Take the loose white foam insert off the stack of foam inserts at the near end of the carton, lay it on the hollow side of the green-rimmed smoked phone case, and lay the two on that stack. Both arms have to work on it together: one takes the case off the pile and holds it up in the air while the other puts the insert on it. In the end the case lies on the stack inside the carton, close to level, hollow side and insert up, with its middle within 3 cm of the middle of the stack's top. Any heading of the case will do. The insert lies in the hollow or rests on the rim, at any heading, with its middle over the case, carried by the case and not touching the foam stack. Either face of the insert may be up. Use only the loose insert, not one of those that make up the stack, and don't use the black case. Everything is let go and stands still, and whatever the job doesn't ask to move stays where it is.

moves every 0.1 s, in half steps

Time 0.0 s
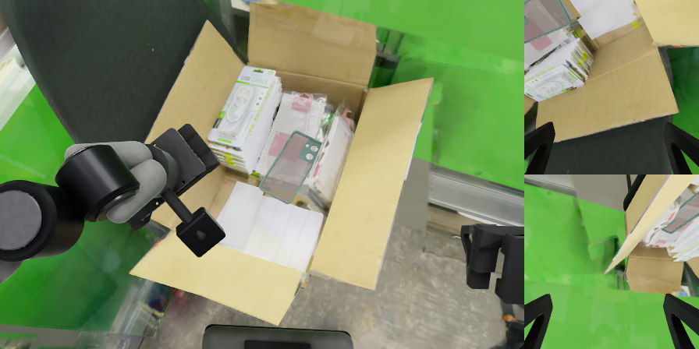C566 R566613278504580559400502504089e603612192 L465631303501595531422519441089e396595227

Re500500500
R500502502498500502500e500500502
R502502506498502504500e502500504
R507502512498506506500e502502506
R513500517500508508500e502504508
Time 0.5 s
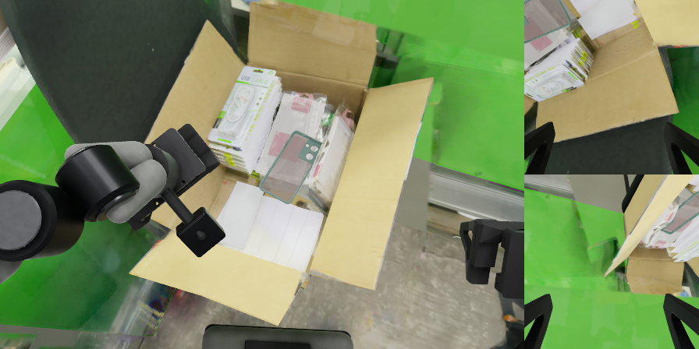C566 R567614279503581558400499506089e604612193 L465631303501595531422519441089e396595227

R517498521501512510500e502506508
R519496523501514512500e503506510
R521496527501514514500e503506512
R526498531501514516500e503506514
R524498533499516518500e503508516
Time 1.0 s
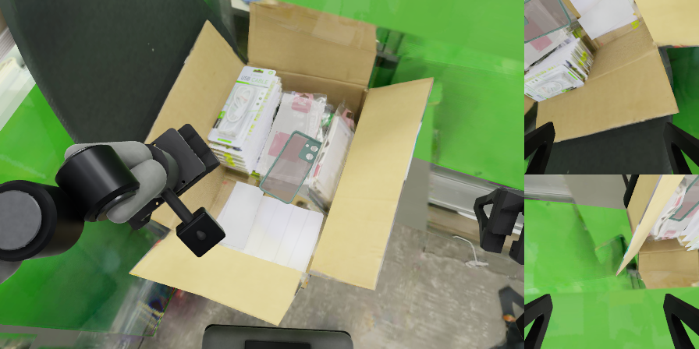C566 R572615286500582557402488517089e604614195 L465631303501595531422519441089e396595227

R522498537499516518500e505508520
R524498539499518518500e503508520
R524498541499518520500e503510520
R522500543499518522500e503510522
R518502545499516522500e503510526
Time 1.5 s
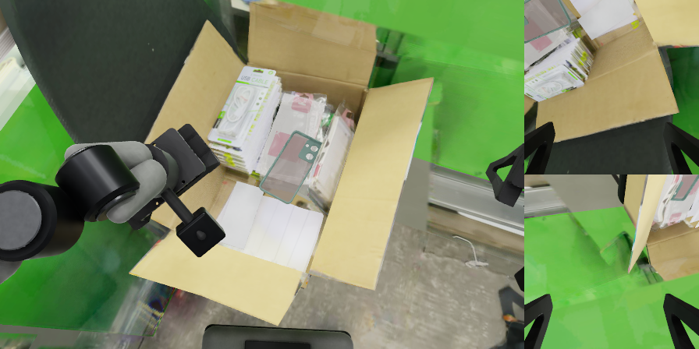C566 R578617296494584554409473533089e605616201 L465631303501595531422519441089e396595227

R513502547499516524500e501510528
R509502550499516524500e502510532
R505502552497516524500e502508534
R497504554497514522500e500506538
R491504555497512522500e500506540
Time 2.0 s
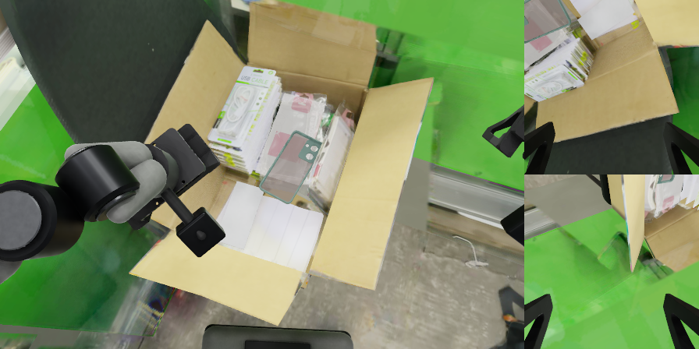C566 R578620308484585551422458546089e606618209 L465631303501595531422519441089e396595227

R481506555495510522500e498504542
R475506555495510522500e496502544
R465506554495508518500e496500544
R459506554495508516500e494496546
R449506553493506516500e493494548
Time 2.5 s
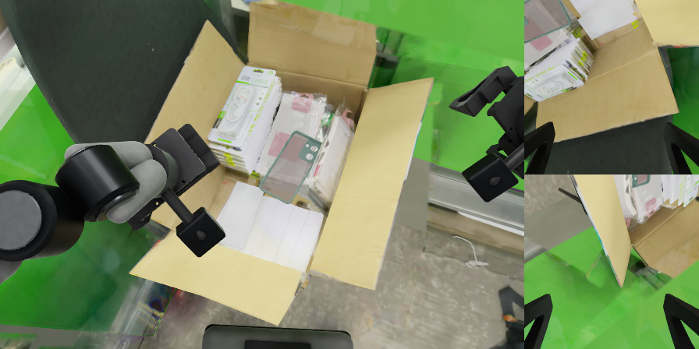C566 R570625321474585545433450555089e605618220 L465631303501595531422519441089e396595227

R441504549493504514500e491490551
R434506546493502510500e489488551
R426506540494500506500e487484551
R422506534494498504500e485482549
R417506528494498502500e485478549
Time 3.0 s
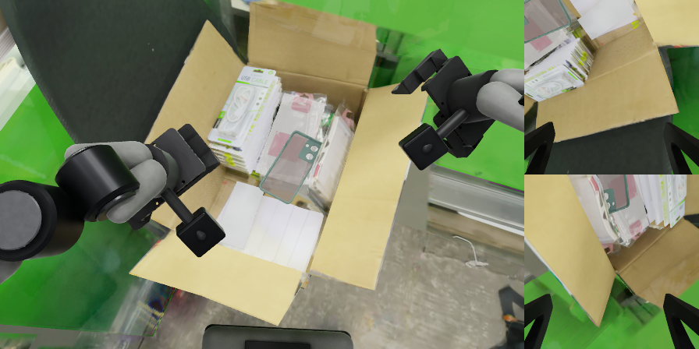C566 R551631329468588536436452560089e602615233 L465631303501595531422519441089e396595227

R415508525494498500500e483474549
R413510517494496496500e480472547
R416510510496494494500e478468545
R418510504497494490500e478466541
R424514498499494488500e478466539
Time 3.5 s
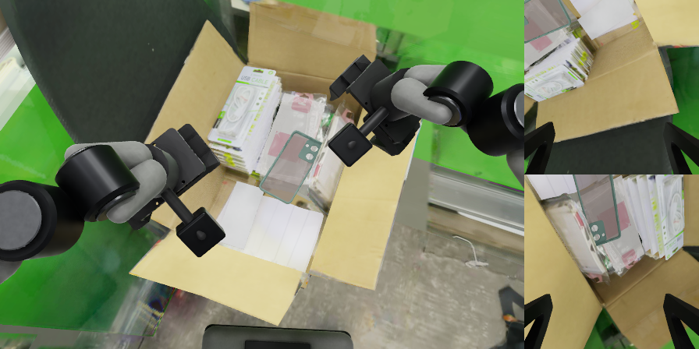C566 R530637330472592528431461561089e597608243 L465631303501595531422519441089e396595227

R425516492499494486500e476464535
R435520489501494484500e476462533
R441520487503494482500e476462529
R449520485503494482500e475462527
R457522482505494482500e477460523
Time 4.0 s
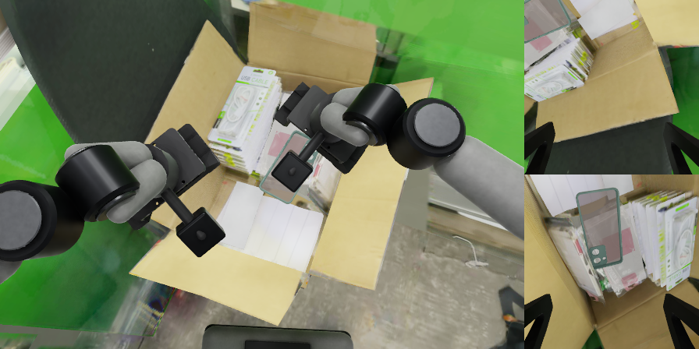C566 R515645325486596525422474557089e591599251 L465631303501595531422519441089e396595227

R467524482507494480500e477462519
R477524481507494480500e479464517
R483522483507494480500e479464515
R489522485509494479500e479464513
R493520486509496481500e481468511
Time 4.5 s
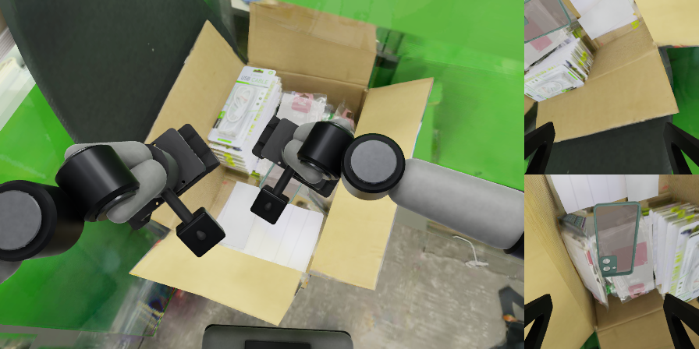C566 R511653318503596528415488552089e586590254 L465631303501595531422519441089e396595227

R499518488509496483500e482470509
R504516492509496483500e484472507
R508514494509496483500e484474505
R506512494509496487500e486476505
R508510496507496490500e490480503
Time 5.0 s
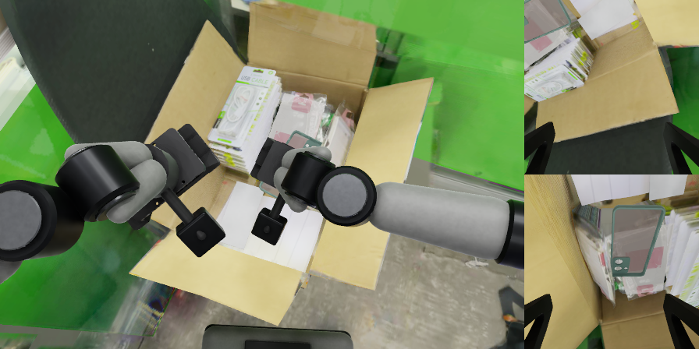C566 R513658314516593534412497548089e582584256 L465631303501595531422519441089e396595227

R508508498507496490500e490484503
R506504502506498492500e492488502
R502502500504498496500e494490500
R502500502e498494500
Re500498500
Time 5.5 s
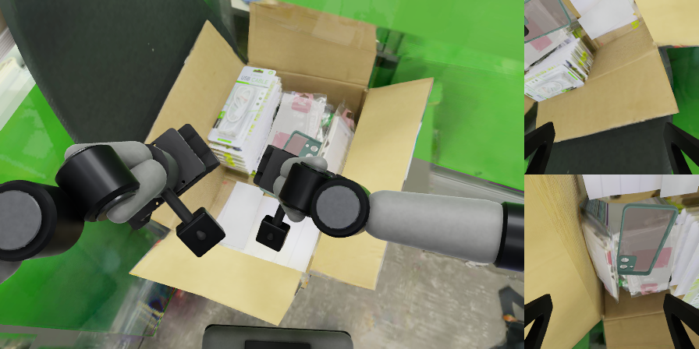C566 R514660314520591536412501547089e581582256 L465631303501595531422519441089e396595227

hold
hold
hold
hold
hold
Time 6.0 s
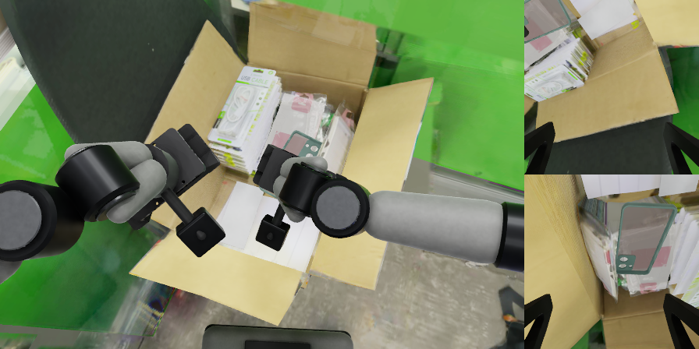C566 R514659314520591537412500547089e580582257 L465631303501595531422519441089e396595227

R496508504504500498500
R492518508506500496500
R479540515512502493500
R469554522518504491500
R463566514515502489500
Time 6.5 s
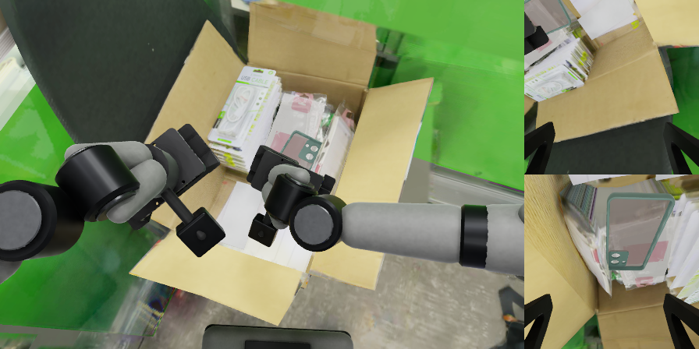C566 R511667319525585547412499548089e574587261 L465631303501595531422519441089e396595227

R463556512513502489500
R471542514512504491500
R482524505504502496500
R486522503504502496500e471506512
R490524505506502496500e469506512
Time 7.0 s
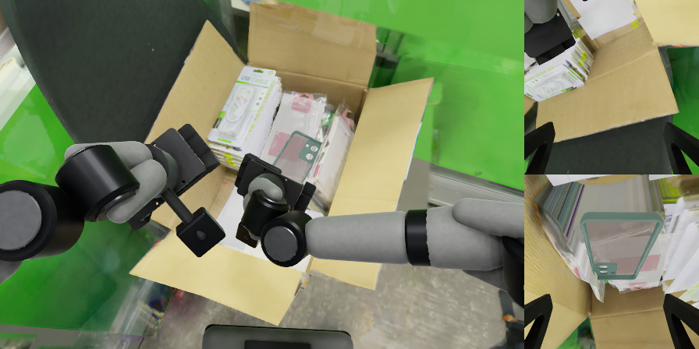C566 R506676322531579553414500550089e565594266 L465631303501595531422519441089e396595227

R486522505506502496500
R482516505
R486514505504500498500
R492516500
R494514500502502498500
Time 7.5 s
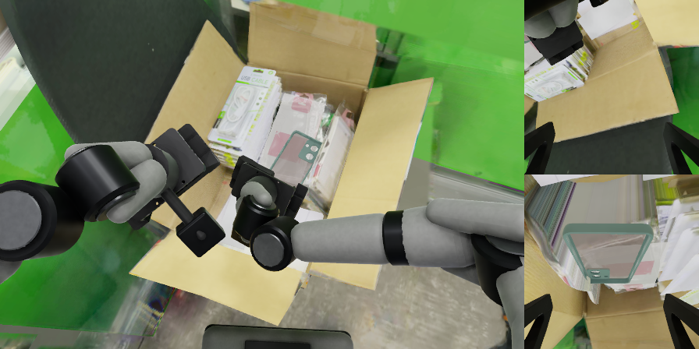C566 R503679324533576557414500550089e560597268 L465631303501595531422519441089e396595227

R494512502
R494512500502502498500e480502505
R496512498e480498505
R496506498
R494500500
